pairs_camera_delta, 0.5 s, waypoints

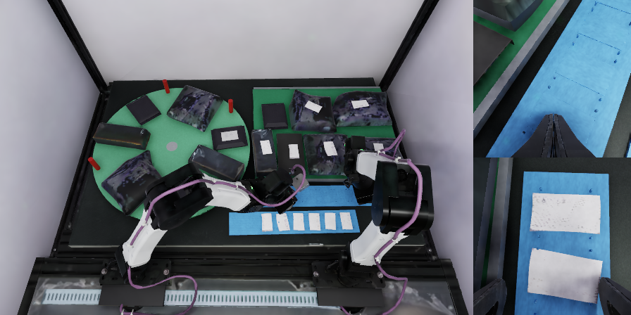R 433 108 1021, 54 40 74, 6 86 -51, 67. L 184 121 1025, 66 5 75, 46 76 -45, 0. Camera 965, -2 -51 -86

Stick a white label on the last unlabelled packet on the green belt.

R: position x=+8 y=+6 z=-6 rotation rx=-0.7 ry=+3.2 rz=+0.7 grip=-1 | L: position x=-6 y=+8 z=+7 rotation rx=-1.0 ry=-1.7 rz=+1.1
